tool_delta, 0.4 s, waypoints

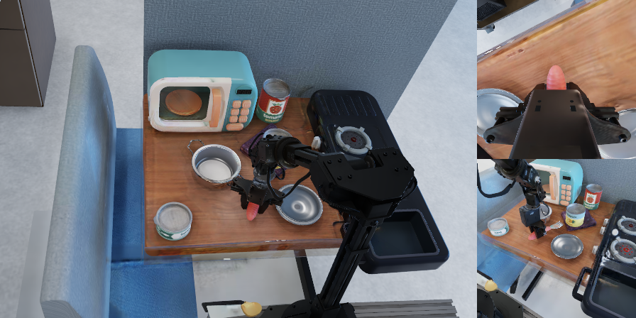R 148 701 489, 1 100 -3, -96 2 29, 21. Camera 743, 13 76 64, 99 -17 0

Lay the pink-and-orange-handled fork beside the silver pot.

R501524472499498563479
